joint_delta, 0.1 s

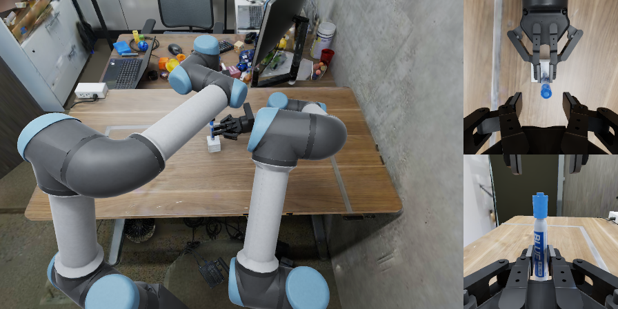R joints -193 -45 80 -52 -22 -163, 628 -17 123, -15 98 -11, 99 15 -1, 16. L joints -213 -65 77 -102 -90 49, 631 0 229, 0 0 -100, -99 -14 0, 50. Camera -96 -37 985, 57 -4 -82, -4 -100 2

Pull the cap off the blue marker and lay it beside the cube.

R500502499499509496484
